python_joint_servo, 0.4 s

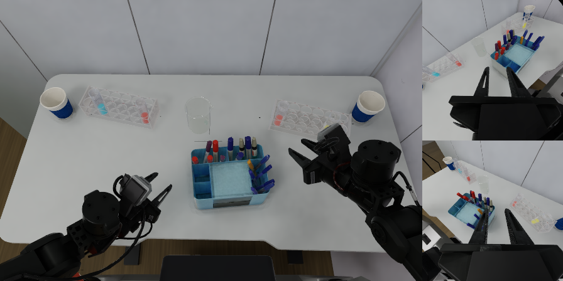R joints 17 76 -51 3 16 -7, 292 -188 251, 73 54 -42, 59 -81 -1, 32. L joints -49 72 -37 -13 12 2, 225 116 206, 76 -54 -35, -62 -78 -14, 35. Camera 5 -5 853, 45 1 -89, 1 -100 -1
right.servo_j([0.291, 1.330, -0.891, 0.051, 0.287, -0.116])
right.gripper.move(0.032)
left.servo_j([-0.855, 1.252, -0.640, -0.220, 0.202, 0.042])
left.gripper.move(0.035)

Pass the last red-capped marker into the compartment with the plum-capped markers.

finish()
